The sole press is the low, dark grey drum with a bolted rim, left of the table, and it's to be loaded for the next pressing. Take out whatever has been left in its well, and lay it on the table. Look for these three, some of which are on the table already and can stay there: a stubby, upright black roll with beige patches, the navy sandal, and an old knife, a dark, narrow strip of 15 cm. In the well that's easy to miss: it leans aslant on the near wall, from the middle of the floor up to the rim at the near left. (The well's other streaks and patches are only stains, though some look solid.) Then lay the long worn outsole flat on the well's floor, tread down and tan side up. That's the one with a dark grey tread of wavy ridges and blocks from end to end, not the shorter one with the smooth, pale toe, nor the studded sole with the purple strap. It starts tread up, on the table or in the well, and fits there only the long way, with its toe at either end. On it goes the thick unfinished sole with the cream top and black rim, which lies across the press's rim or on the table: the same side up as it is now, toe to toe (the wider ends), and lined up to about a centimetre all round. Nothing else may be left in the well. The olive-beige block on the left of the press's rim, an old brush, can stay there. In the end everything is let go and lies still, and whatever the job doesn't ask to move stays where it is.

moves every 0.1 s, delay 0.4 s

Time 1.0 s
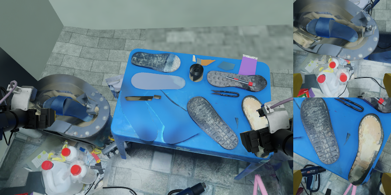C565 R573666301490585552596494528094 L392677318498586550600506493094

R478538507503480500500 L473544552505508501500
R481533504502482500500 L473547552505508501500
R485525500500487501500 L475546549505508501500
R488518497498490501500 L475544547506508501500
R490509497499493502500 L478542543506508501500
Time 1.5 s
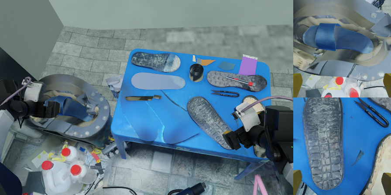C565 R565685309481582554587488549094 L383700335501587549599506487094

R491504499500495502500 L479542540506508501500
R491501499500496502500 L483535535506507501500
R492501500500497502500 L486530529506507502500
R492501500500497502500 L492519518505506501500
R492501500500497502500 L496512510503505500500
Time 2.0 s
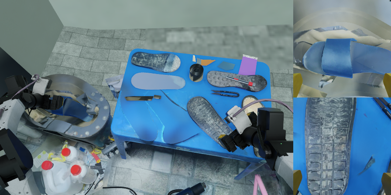C565 R562695310475583550579488560094 L373725355504586551598507479094

R493500500500497502500 L498503506503504499500
R496500500 L498499505503503499500
R498499500 L498498503502502499500
L498498503
L498499503
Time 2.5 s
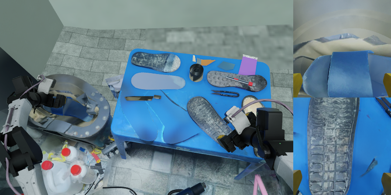C565 R560696310473583549578489561094 L369738363505584554596510475094

hold
hold
hold
hold
hold
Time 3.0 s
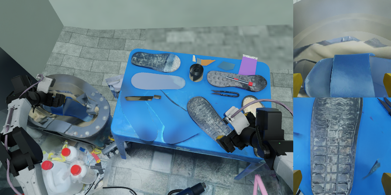C565 R560696309472582549577490563094 L369737365506583555596510474094

hold
hold
hold
R499508498498498499500 L501509498499500500500
R498516495496496499500 L503518495498501499500
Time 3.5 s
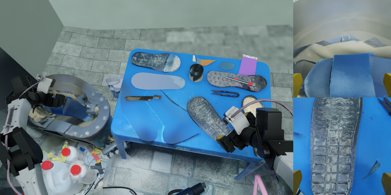C565 R560696309472582549577490563094 L369737365507583555596509473094

R497525492493495499500 L504528492496501498500
R497530491491494500500 L505534490495501497500
R498530490491496500500 L505533490495501498500
R498527490491497500500 L504527491496500498500
R499521492493499500500 L503517494
R500519492493499500500 L502514495498500499500
R500512494495500500500 L502511496
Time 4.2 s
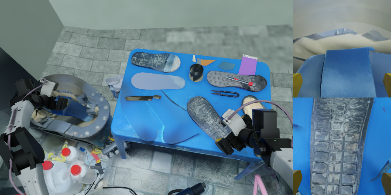C565 R559703308470586542574493566094 L370746362510585551596506472094

R499507496497500500500 L502511495
R500503497 L501506497
R500503497
R500503497
R500503497
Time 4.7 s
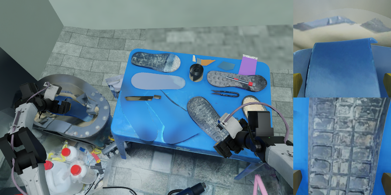C565 R559711306470589535573499568094 L371752359511587548596504471094

R500503497
R500502497
R500502497
R500501498
hold
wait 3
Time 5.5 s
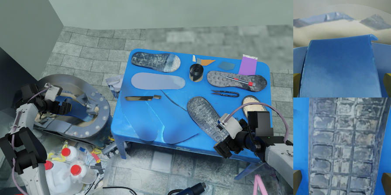C565 R559711305470589534573499568094 L371753359511587547596503471094

R500501499500500500494 L500499500500500500494
R500501499500500500494 L500500500500500500494
R500501499500500500488 L500500500500500500488
R500500500500500500488 L500500500500500500488
R499500500500500500488 L500500500500500500488
R499500500500500500488 L499500500500499501488
R500500500500500501494 L499500500500499501488
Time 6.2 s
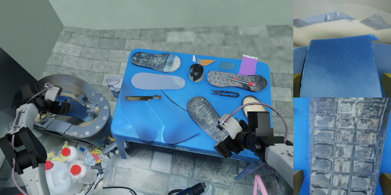C565 R559711305470589533573499568086 L371753359512587548596503471086

R500500500500500501494 L499500499500499501488
R499500500500500500494 L499500499500499500488
R500500500500500500504 L499499499499499500494
L499499499499499500494
L499499500500499501494
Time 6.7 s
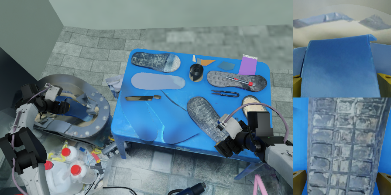C565 R559711305470589533573499568081 L372753359512587548596503471074

L499499500500500501504
hold
hold
R499491503503500501500 L498491503501500501500
R499483505505500501500 L496482506502500502500
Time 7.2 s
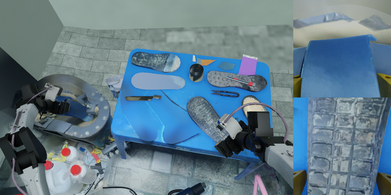C565 R559711305470589533573499568082 L372753359512587548596503471074

R499476507508500501500 L495475509504500502500
R499468509510500501500 L494467512505500503500
R499469509510500501500 L494468511505500503500
R499474509508500501500 L494468511505500503500
R500481507506500500500 L494469512505500503500
R500483506505500500500 L494469512505500503500
R500483506505500500500 L494469512506500503500
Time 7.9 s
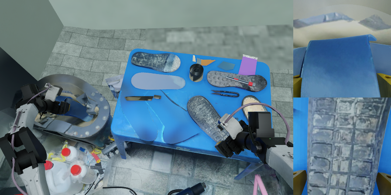C565 R559709305470588536573498568082 L372753359512587548596503471074

R500483507506500500500 L494469512506500503500
R500485507505500500500 L496472512505500502500
R500490506504500500500 L499480510505501500500
R500494505 L501491506503501499500
R500496504 L502497504
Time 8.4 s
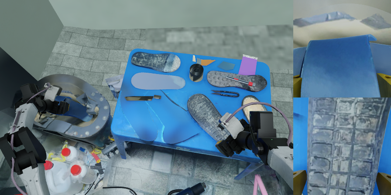C565 R558707305470588537573497568082 L371753359510587547596504472074

R500496504 L502498503
R500496504 L502498503
R500497503 L502501501
R500497503 L501502501
R500497503 L501503500
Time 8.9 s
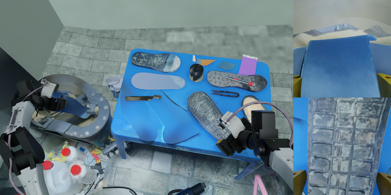C565 R558704306470587540573495568082 L369745361508586551596508472074

R500498503 L501505498
R500498503 L501508496
R500499502 L501507496
L501507496
L501507496
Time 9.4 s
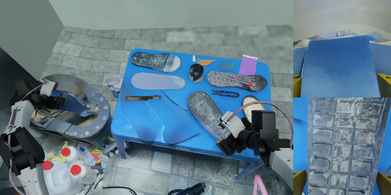C565 R558704306470586540573494568082 L370743363509584553596507471074

L501507497
R503491502503499503500 L500496499501503502500
R507482504507498506500 L498486501503507504500
R510473506511497509500 L496476502505511506500
R514469506512496510500 L492462507508514509500
R513472501511495510500 L488450508510516511500
R511473499511494510500 L486440509512517513500
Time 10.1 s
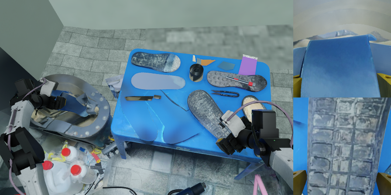C565 R558702307469585542573493568082 L370744363510585552595507471074

R511472498513494510500 L485437508512518513500
R511471497514494509500 L486439505511518513500
R511473493513493509500 L489442500510518512500
R511477490512493508500 L491441499510519512500
R511479488512493507500 L496429492511523511500
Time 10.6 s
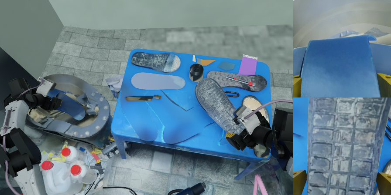C565 R564688310459572556572488568082 L366737363511582556589517457074

R510479487512493507500 L500420485511526510500
R509480485512493506500 L510413472512530508500
R509481485512493506500 L519412462512533507500
R509482483512493505500 L533420456510532504500
R509482482512493505500 L544430454510530503500
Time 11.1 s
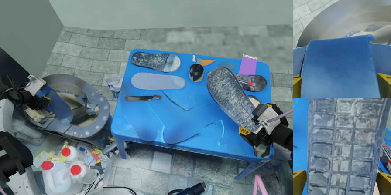C565 R571673311452555568569477568082 L362720359516580558576527441074

R508486482510494504500 L557446456508525501500
R507490483509494504500 L565457457506521499500
R503499487505495504500 L572469461503515497500
R500507489501497504500 L581476467502512496500
R498512491497498504500 L587482476501508495500
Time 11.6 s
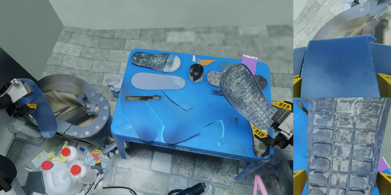C565 R576659307446539575565463566082 L371692341534577555552533421074

R500514492496499504500 L587486480499504494500
R501514493496500503500 L586491484497499493500
R501514494496500503500 L585496486495495492500
R501512495496500503500 L584501489493492493500
R500508497497500502500 L583505491491490493500
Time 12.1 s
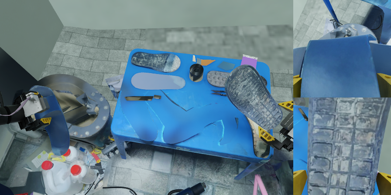C565 R577654304443532576562457565082 L399682325545575549538534414074

R500506498 L581508494490488494500
R500505499 L579510496490487495500
R500503500 L577512499490485497500
R500502500 L575513501490485498500
R500502500 L574516505490485498500
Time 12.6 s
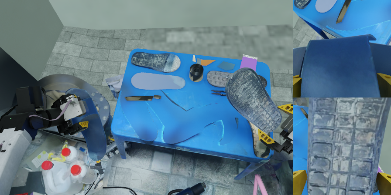C565 R577657303442532575563460566082 L436681320550573547539529413074

R501502501 L574521510490484499500
L574521516492484500500
L575517519494485500500
L575516521495485500500
L576518522495486500500
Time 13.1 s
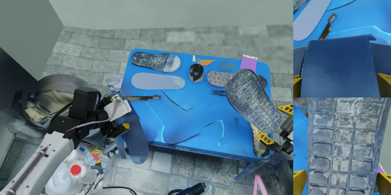C565 R577657303442532575563460566082 L471685317550576543547518413074

L573521519495486500500
L571523518496487500500
L564523516496488500500
L558522516497489500500
L548519514498490500500
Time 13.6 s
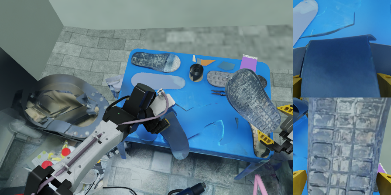C565 R578658303442533575564461567082 L504692322546580540555510417074

L541516512499492500500
L528513509500493500500
L519512506501495500500
L509514503500496502500
L505517501500497503500
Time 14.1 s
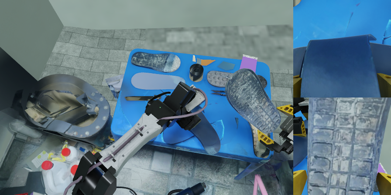C565 R578658303442533575564461567082 L529701326542583538562504422074

L504515500501497503500
L504512500501498502500
L504510500501498502500
L504510500
L504510500502498502500
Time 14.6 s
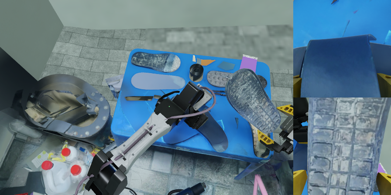C565 R578658303442533575564461567082 L534704327542583537565501424074

L504510500502499502500
L503509499
L501509498
L500507499
L499505500
L499502500
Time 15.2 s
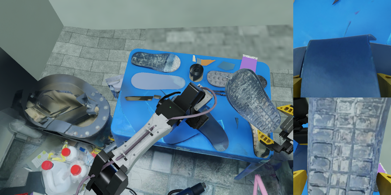C565 R578658303442533575564461567082 L535705327541583539566503425074

hold
hold
hold
hold
hold
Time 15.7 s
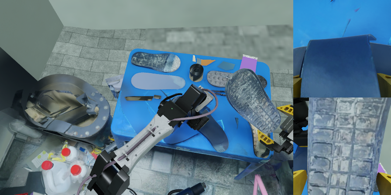C565 R578658303442533575564461567082 L535707327540583539566504425074

hold
L500498500500500500520
L500498500500500500520
L500498500500500500512
L500498501
L500498501
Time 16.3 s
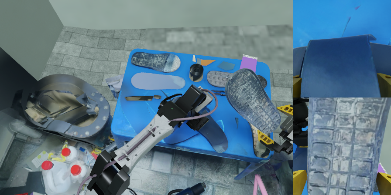C565 R578658303442533575564461567082 L535708327539583539566504425078

L500498501
L501490501501500499500
L501482502502500498500
L502477502503500497500
L502472502504500497500
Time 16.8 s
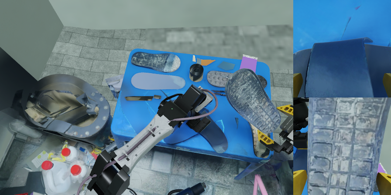C565 R578658303442533575564461567082 L535708327539583539566504425093

L501464502505500496500
L502456503506500494500
L499446503504499491500
L495441503501498487500
L489444504496497484500
L483451504491496482500
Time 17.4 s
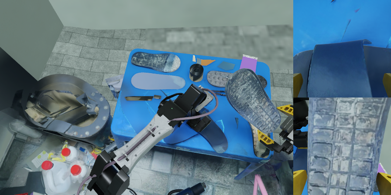C565 R578658303442533575564461567082 L535706327540583540566504425093

L476459505486495479500
L473464503483495477500
R491501503504497500500 L471465501480496472500
R482502506507494499500 L470462499477496468500
R469506509510490499500 L466462497475496466500
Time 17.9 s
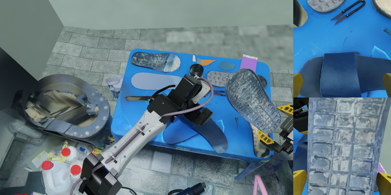C565 R578658303442533575564461567082 L534690329550577539568492428093

R455515507509486500500 L465464495473496464500
R450521507509485501500 L465466491472497463500
R449522506509485501500 L465468488470497463500
R447523507509484500500 L465470486469498464500
R444523508510483499500 L464471486469498465500
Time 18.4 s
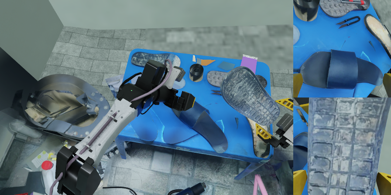C565 R574655307439525576556446563082 L522681334571565528566452442093

R442522509512482498500 L467474485470499468500
R441520510514482497500 L469478483471500472500
R441514512518482496500 L473481483472501476500
R441506515522482495500 L474484485472501479500
R442503515523482495500 L476484487475501482500
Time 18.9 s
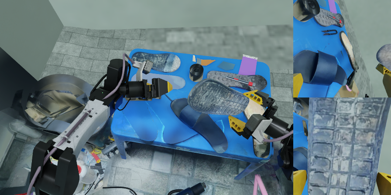C565 R554658313424510564539428557082 L508673337592534521539414467093

R442504514524482494500 L478486489477500485500
R442504514526482494500 L485493491480501491500
R441503513527481494500 L490499493484501496500
R445501512527483495500 L494500494491501498500
R449500509525484496500 L494499494496501499500
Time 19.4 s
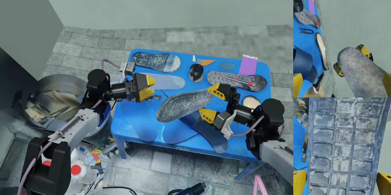C565 R531664320410501543520412544081 L499665336598508519511401487093

R459499506521487497500 L494499495
R467498503517490497500 L494500495
R480499500511494498500 L495498497
R488500498507497499500 L496495498
R492504497503499500500 L498493498
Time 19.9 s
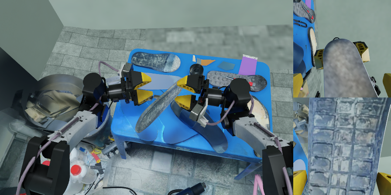C565 R511665327402498520505401515081 L498665335598505518505400502093

R493506498 L499494498
R493507498 L500495499
R493506498 L500498500
R494505499
R496504499
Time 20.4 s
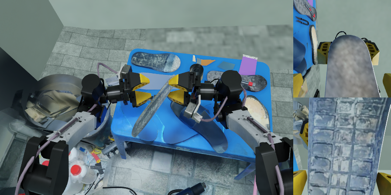C565 R506663328401498512502400502081 L496665334598506518505400504093

R498503500
R500503501
R500503501
R500503501
R500503500
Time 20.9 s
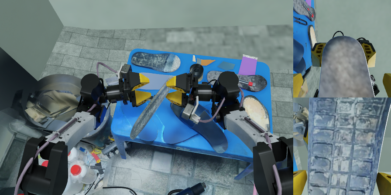C565 R504664327401498511502400502081 L496664333598505517505400503093

R500503500
R500503499
R500502499
R500502499
hold
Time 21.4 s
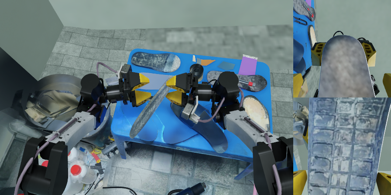C565 R504664327401498512502400502081 L496664333598505517505400503093

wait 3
L508500497501501500500
L515499493501503500500
L520499490501504500500
L524499487501505500500
L525499486501505500500
L522499488501505500500
L520499488500504500500
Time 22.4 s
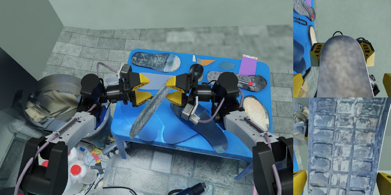C565 R504665327401498512502400503081 L497664333598505517505400502093

L519499488500504500500
L515499491500503500500
L511499494
L507499496
L506499497
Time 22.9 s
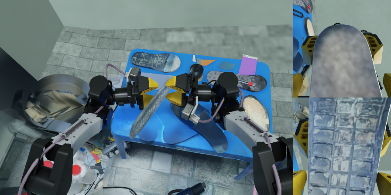C565 R504665327401498512502400503081 L504664328599505511505400501093

L506499497
L506499497
L505499497
L503499499
L502499499
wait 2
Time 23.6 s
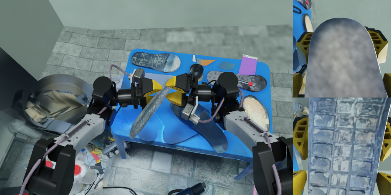C565 R504665327401498512502400503081 L506664326599505509505400501093

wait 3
L500499500500500500494
L499499500500500500494
L499500500500500500488
L499501500500500500488
L499501500500500500494
L499501500500501500494
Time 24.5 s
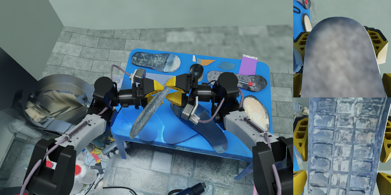C565 R504665327401498512502400503081 L507664326599505509505400501090

L499501500500500500494
L500501500500500500504
hold
hold
R500499500500500500514
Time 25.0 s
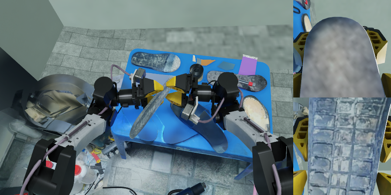C565 R504665327401498512502400503081 L507664326599505509505400501089

R500499500500500500513
R500499500500500500508
hold
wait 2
R508499505500502500500 L494500504500499500500
R516499510500504500500 L489500508500497500500
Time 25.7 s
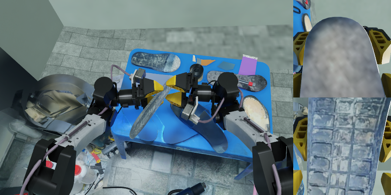C565 R504665327401498512502400503093 L507664326599505509505400501089

R526499515500506500500 L484500511500496500500
R535499520500508500500 L479500514500495500500
R536499520500508500500 L476500516500495500500
R532499517500507500500 L478500514500495500500
R519499510500505500500 L485500510500497500500
R511499506 L492500506
R506499503 L495500504
R505499503 L496500503
R505499503 L496500503
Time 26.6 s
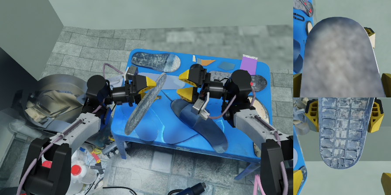C565 R515665333402498521503400503093 L501664331599505515505400501089

R505499502 L496500503
R504499502 L497500503
R503499501 L497500502
hold
hold
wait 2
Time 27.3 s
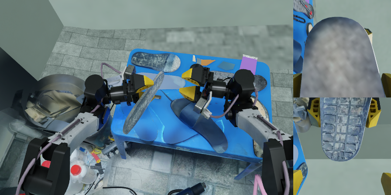C565 R516665334402498522503400503093 L499664332599505516505400501089

R506495498497504501500 L492501502501499503500
R513491496495507503500 L482502503502499507500
R524488493489514506500 L474501503506499510500
R531484492484519508500 L471491503513500510500
R536487492479523510500 L472482502519501510500
R538491494478525511500 L474481501520503510500
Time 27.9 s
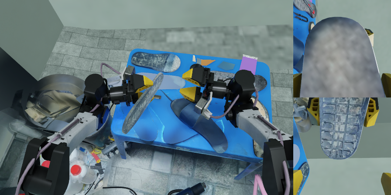C565 R517666334403498524503400506093 L498667332598509515508401507089

R539495496477526512500 L473485501520503510500
R539497497477526513500 L472488502520503511500
R541496496477527513500 L469491504519503513500
R542496495477527513500 L466494506519503515500
R545498494476529513500 L457502510520503519500
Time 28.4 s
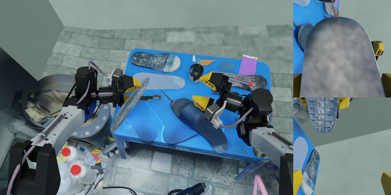C565 R530664329412498548517405525093 L485674334595526517524404514089

R546502494476530514500 L449514512518503522500
R547506494475530514500 L437526514517502528500
R548508494475531514500 L428534515516502532500
R548509493475531513500 L422535515514502535500
R548509492476531513500 L419534515513502537500
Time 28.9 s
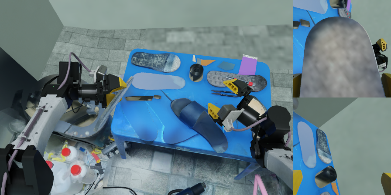C565 R545664326434507575543422545093 L470672334589542518542409505089

R548511492477531512500 L418535514510502538500
R547514492477531512500 L418537512507501538500
R545515492477531512500 L417537512505500539500
R544511494478531512500 L416537510503498539500
R542504498481531511500 L415537510503497539500
